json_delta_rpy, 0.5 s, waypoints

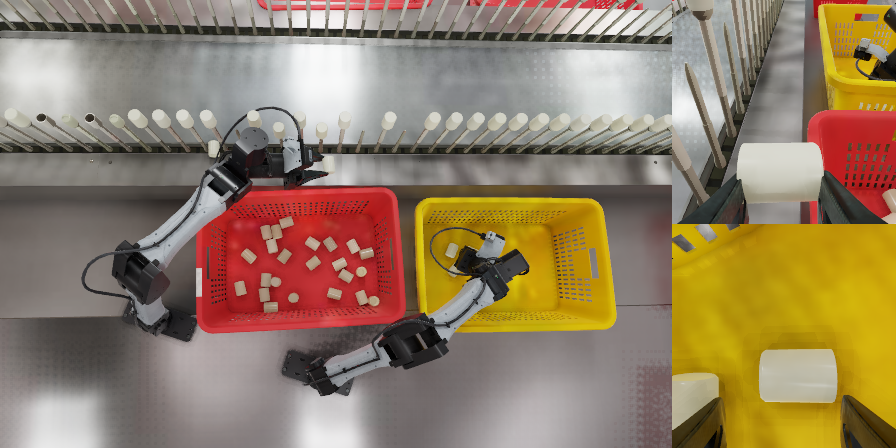R 451 -551 -66, 44 0 -90, -9 -99 -4, 56. L 490 -70 169, 41 -87 -28, -91 -42 1, 36. Camera 202 -146 1081, 18 0 -98, 32 -95 6

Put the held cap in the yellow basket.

{"right": {"position": {"x": 2.3, "y": 39.9, "z": 88.6}, "rotation": {"roll": 10.7, "pitch": -9.5, "yaw": 0.2}, "grip": 0.58}, "left": {"position": {"x": 0.0, "y": 0.2, "z": 0.1}, "rotation": {"roll": 0.0, "pitch": 0.0, "yaw": 0.1}, "grip": 0.32}}
